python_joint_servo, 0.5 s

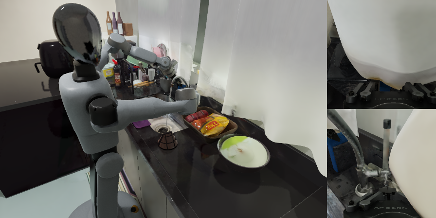R joints -158 -83 95 58 102 -8 0, 739 164 67, 59 64 -50, 73 -68 -1, 1. L joints 130 48 -70 -78 -144 21 -35, 731 348 116, 63 16 -76, 18 -98 -5, 31. Camera -102 -878 758, 41 76 -51, 88 -48 0
right.servo_j([-2.766, -1.455, 1.650, 1.008, 1.781, -0.139, 0.003])
right.gripper.move(0.001)
left.servo_j([2.270, 0.843, -1.217, -1.356, -2.514, 0.366, -0.609])
left.gripper.move(0.031)

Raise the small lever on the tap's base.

right.servo_j([-2.770, -1.522, 1.678, 0.896, 1.783, -0.111, -0.039])
left.servo_j([2.053, 0.686, -1.188, -1.632, -2.532, 0.391, -0.755])
left.gripper.move(0.032)
